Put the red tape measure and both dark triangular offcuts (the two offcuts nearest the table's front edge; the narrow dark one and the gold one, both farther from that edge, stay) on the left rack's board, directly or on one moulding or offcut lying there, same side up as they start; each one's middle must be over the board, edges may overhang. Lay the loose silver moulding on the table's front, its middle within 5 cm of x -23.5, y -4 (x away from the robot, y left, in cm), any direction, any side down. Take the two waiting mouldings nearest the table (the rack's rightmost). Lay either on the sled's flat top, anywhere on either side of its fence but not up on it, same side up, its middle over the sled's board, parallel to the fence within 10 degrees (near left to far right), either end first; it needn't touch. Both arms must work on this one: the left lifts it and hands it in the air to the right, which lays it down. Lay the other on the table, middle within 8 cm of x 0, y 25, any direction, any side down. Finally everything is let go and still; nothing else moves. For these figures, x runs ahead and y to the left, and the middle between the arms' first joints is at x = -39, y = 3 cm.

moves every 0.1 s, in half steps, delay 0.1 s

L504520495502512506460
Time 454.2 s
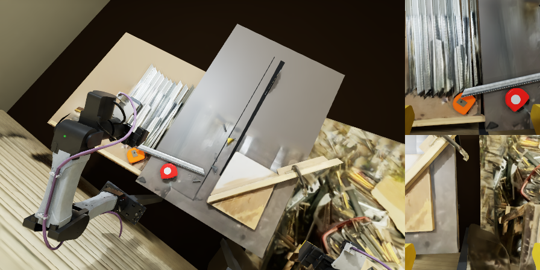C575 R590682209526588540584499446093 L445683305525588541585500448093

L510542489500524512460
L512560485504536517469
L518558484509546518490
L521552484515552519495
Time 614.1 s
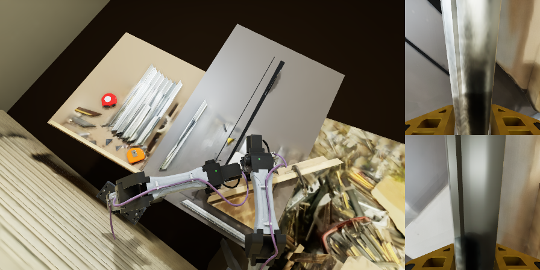C575 R550744276512599501525498403022 L508744259501600500530500405034

R502500496
R501502497
R500502496
R500502496 L500478500501500494500
R500502496 L500456500504500488500
R500514496503496501490 L497432499505502482500
R500526496507496500490 L496408498507502474500
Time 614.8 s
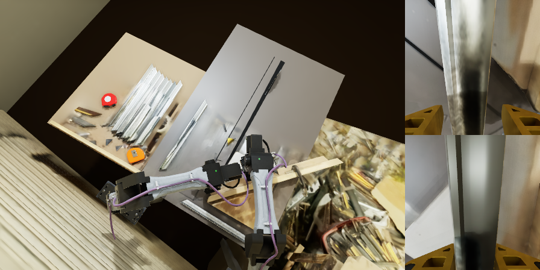C575 R550744276512599501524498403022 L508743260502600500531500405044

R499530498506496501490 L480398494508502471500
R500504514512496500490 L462406489506502477500
R499488524516498499490 L464440488505502485500
R499494524514498500490 L459462488502502492500
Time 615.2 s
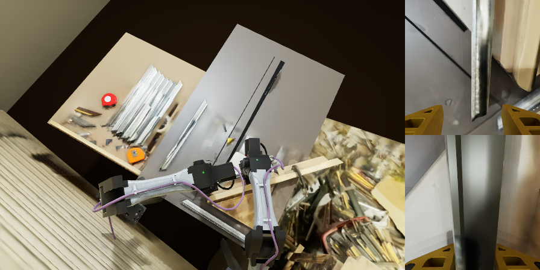C575 R550751272512599496525493403022 L507730259515599504531499405044

R501498523513498501490 L455478486
R501502521512498500490 L451478484501502497500
R500504522510498501490 L460472485501502494500
R500504522510498501490 L464472488503502493500
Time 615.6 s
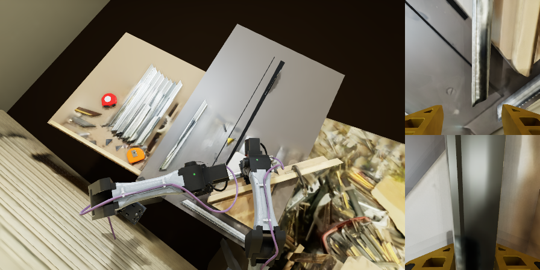C575 R550751272512599496525493403022 L502727258516599504531499405044

R500504522512498500490 L466476488503502493500
R498504523512498500490 L468482487
R498504523512498500490 L471484488
R500504522510498501490 L474482488
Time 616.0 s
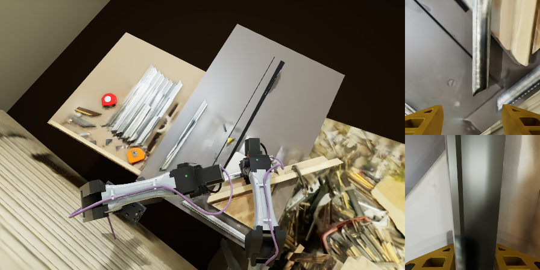C575 R550751272512599496525493403022 L499725257518598505530499405044

R501504521510498501490 L471484488501502494500
R501504521510498501490 L472484490
R500504522510498501490 L477486491
R499504520510498501490 L486488493
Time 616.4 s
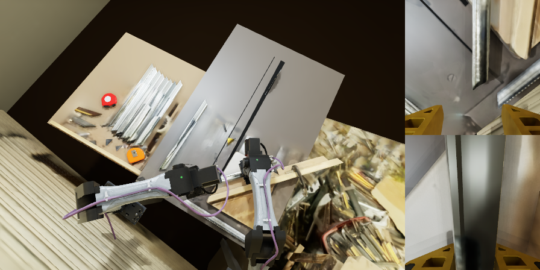C575 R550751272512599496525493403022 L496724257518598505530499405044

R499504520510498501525 L488490493
R500504522510498501525 L488492493
R499504520510498501521 L491490494
R498506516508498502500 L495494496
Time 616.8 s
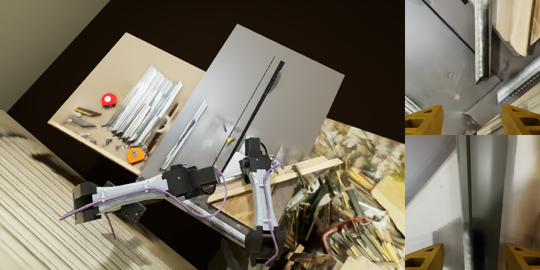C575 R550751274513599500525497403045 L495723256520598505530499405044

R498506504
R498504501
R497504499
R497504499
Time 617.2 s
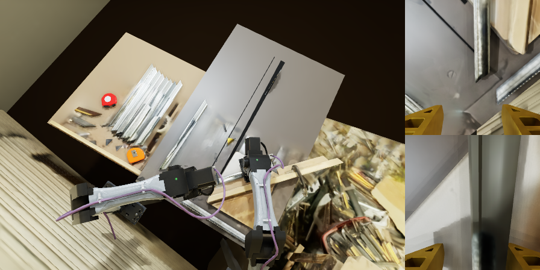C575 R550751275513599501525497403045 L495722256520598505530499405044

R497504499
R497504499
R497504499
R496504498
R496504498
R497504499
R497484499506498501500
R497462499510498501500
R499438498514498500500
R500416500517500501500
R500394493520500501500
R500380486522500500500
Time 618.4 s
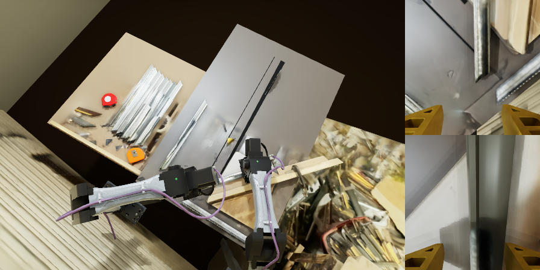C575 R550749275513599503525500403045 L495722256520598505530499405044

R500378471522500500500
R502386466519500500500
R502400463517500501500
R503408467517500501500
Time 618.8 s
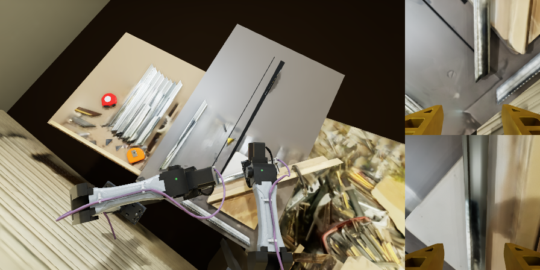C575 R550735271513599511525508404045 L495722256520598505530499405044

R503432475513500501500
R501448487510500501500
R502462492507500500500
R503468493506500501500
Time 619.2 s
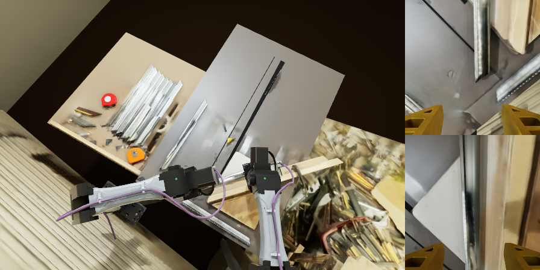C575 R550729269513598515525511404045 L495722256520598505530499405044

R503468493506500501500
R503468493506500501500
R503468493506500501500
R501472494
R498482494
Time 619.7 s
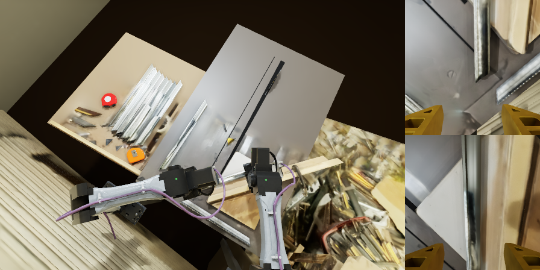C575 R550725269513598518525514404045 L495722256520598505530499405044

R498496494
R497504495
R498504497
R498504497
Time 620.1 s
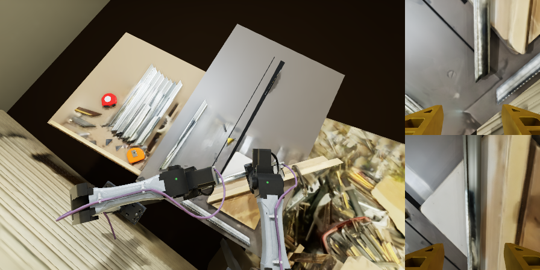C575 R550724268513598518525514404045 L495722256520598505530499405044

hold
hold
hold
hold
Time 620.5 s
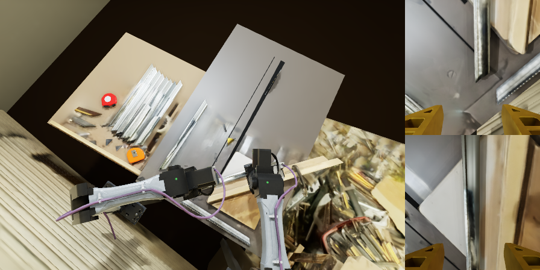C575 R550724268513598517525514404045 L495722256520598505530499405044

hold
hold
hold
hold
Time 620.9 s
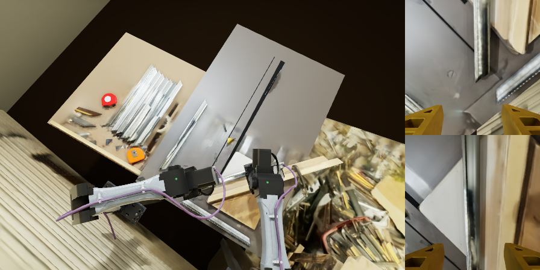C575 R550724268512598518525514404045 L495722256520598505530499405044

hold
hold
hold
hold
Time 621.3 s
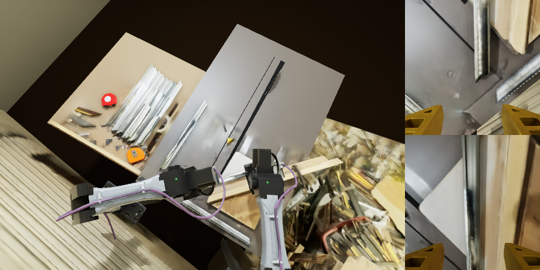C575 R550724268512598518525514404045 L495722256520598505530499405044

done
